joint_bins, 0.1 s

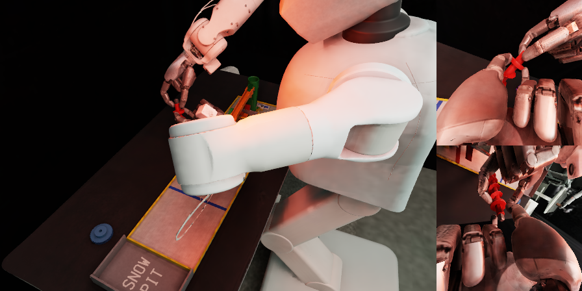R joints 127 -15 -48 89 -13 -4 -21, 494 13 227, -22 45 -86, -89 26 37, 30, tips -54 -73 197, -50 -112 198, -28 -77 96, -8 -81 90, 9 -89 81. L joints 100 -39 -40 111 133 27 -2, 480 21 207, 97 -17 19, -12 -96 -26, 34, tips -54 72 196, -53 115 196, -29 79 95, -10 81 92, 9 87 82. Camera 94 682 765, 27 -68 -68, -93 -36 0

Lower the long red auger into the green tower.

129 130 126 128 129 127 129 87 128 128 128 128 128 128 128 128 128 128 128 128 128 128 128 128 128 128 128 128 128 128 0 128 128 128 128 128 128 128 128 128 128 128 128 128 128 128
